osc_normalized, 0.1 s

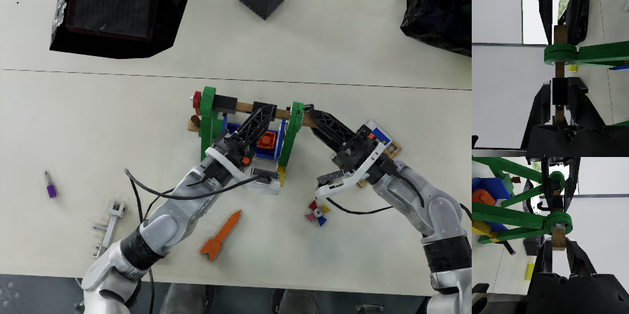R 374 -78 191, 59 81 -1, 0 0 100, 18. L 372 -11 191, 82 -58 0, -1 -1 -100, 20. Camera 145 19 834, 24 2 -97, 10 -100 0

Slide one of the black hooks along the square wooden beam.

[0.000, 0.000, 0.000, 0.000, 0.000, 0.000, 1.00, 0.000, -0.017, -0.001, 0.000, 0.000, 0.000, 0.56]
